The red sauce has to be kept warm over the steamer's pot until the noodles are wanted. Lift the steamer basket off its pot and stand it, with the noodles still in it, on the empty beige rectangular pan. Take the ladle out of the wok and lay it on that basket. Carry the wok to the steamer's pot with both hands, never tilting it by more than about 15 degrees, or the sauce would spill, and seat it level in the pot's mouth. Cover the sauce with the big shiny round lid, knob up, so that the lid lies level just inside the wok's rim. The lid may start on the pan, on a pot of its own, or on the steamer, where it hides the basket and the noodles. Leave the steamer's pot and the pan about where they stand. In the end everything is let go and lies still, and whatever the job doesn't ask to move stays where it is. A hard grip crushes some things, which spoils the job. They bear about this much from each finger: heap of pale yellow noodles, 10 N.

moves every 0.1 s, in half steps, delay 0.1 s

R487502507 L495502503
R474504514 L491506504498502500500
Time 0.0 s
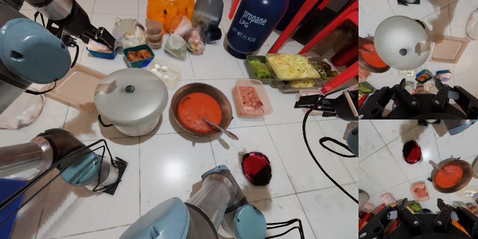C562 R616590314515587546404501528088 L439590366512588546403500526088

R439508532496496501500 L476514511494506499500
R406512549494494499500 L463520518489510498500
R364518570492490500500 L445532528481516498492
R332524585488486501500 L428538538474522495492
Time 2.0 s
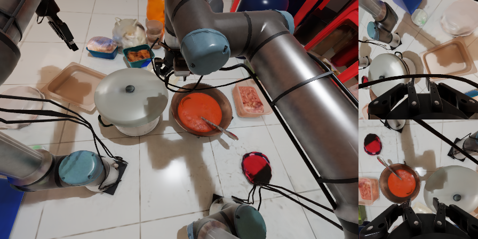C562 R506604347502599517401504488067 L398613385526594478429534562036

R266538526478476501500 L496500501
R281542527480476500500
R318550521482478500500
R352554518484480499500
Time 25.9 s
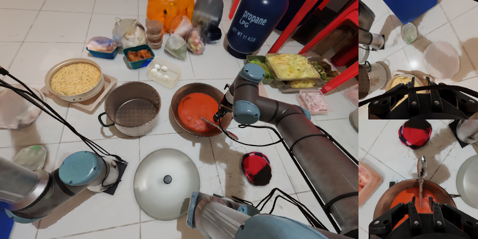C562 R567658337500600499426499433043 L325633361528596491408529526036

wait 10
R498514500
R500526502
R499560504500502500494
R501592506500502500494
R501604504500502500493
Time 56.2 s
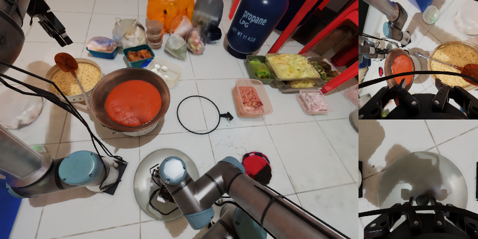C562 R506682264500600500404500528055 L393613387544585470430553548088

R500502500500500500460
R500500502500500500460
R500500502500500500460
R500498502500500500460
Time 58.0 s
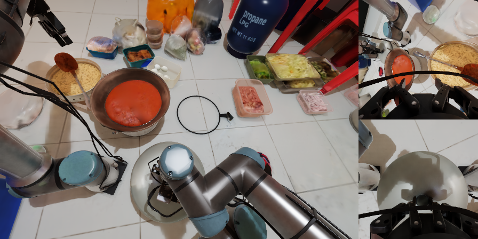C562 R507656266500600500404500528039 L393613387544585470430553548088

R510272555
R507276570
R498290597
R491304619
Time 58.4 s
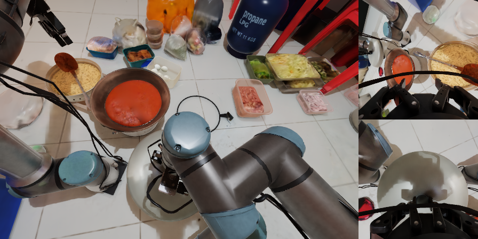C562 R508628272500600500404500528039 L393613387544585470430553548088

R475334647
R461358670
R441396691
R427424702
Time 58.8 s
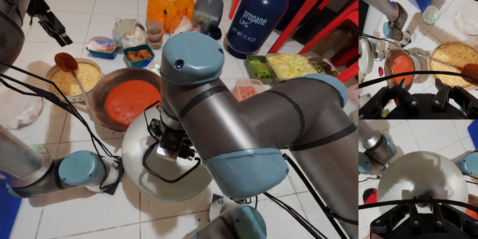C562 R505607289500600500404500528039 L393613387544585470430553548088

R410456708
R398480708
R382502702
R369518696
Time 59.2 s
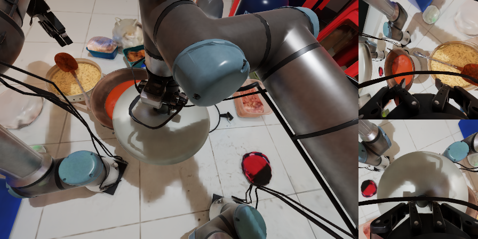C562 R495600313500600499404500528039 L393613387544585470430553548088

R354538683
R343552671
R342576649
R342596630
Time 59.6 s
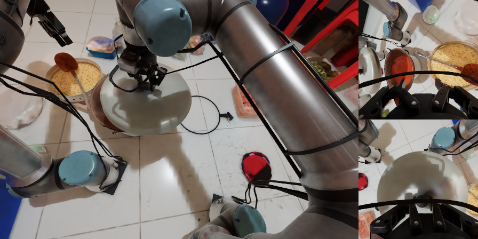C562 R479603336500600499404500528039 L393613387544585470430553548088

R366618599
R389632573
R424630547
R451622529
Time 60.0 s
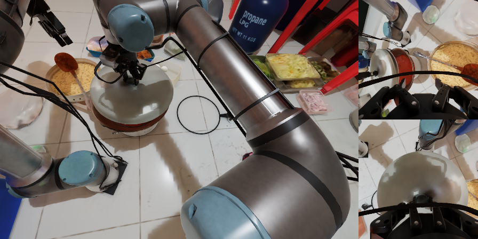C562 R462616349500600500404500528039 L393613387544585470430553548088

R470600515
R483578506
R490552502
R494532501
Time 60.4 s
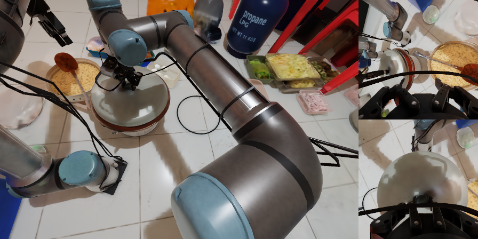C562 R458628351500600500404500528039 L393613387544585470430553548088

R496520499
R496512499
R498508498
R498504498
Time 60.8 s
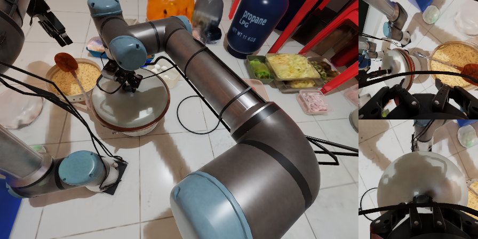C562 R458631352500600500404500528039 L393613387544585470430553548088

R498504500
hold
hold
hold
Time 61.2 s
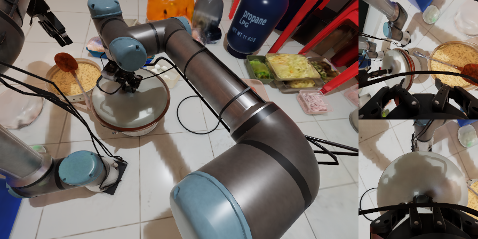C562 R458631352500600500404500528039 L393613387544585470430553548088

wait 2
R500504500
R500510500
R500518500
R498526500
R498528500
R498526500
